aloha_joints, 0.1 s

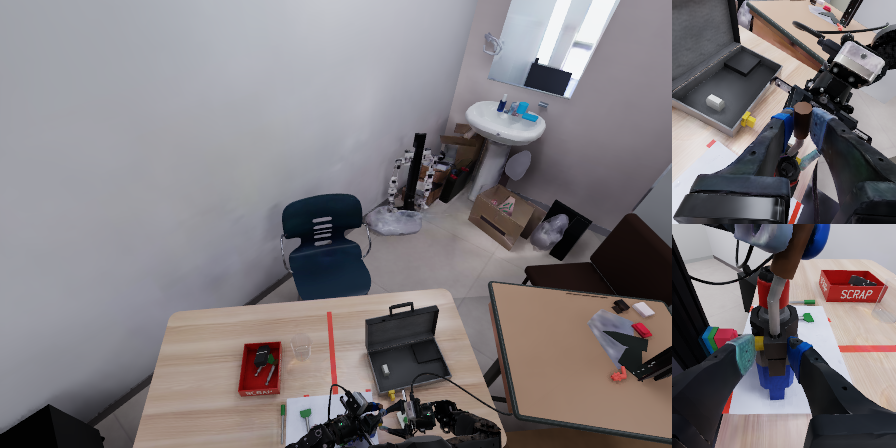R joints 22 54 -75 57 -5 32 78, 166 -116 144, 0 99 -13, 100 0 1, 24. L joints -3 -26 61 111 -31 1 14, 180 -114 214, 39 -88 -26, -84 -46 28, 13. Camera -103 26 1256, 70 -5 -71, -8 -100 -1
[-0.058, -0.462, 1.060, 1.942, -0.534, 0.014, 0.244, 0.14, 0.386, 0.944, -1.311, 1.003, -0.092, 0.558, 1.356, 0.26]

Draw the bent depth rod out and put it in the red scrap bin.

[-0.065, -0.469, 1.046, 2.032, -0.543, 0.046, 0.308, 0.03, 0.385, 0.945, -1.311, 0.998, -0.094, 0.555, 1.353, 0.13]
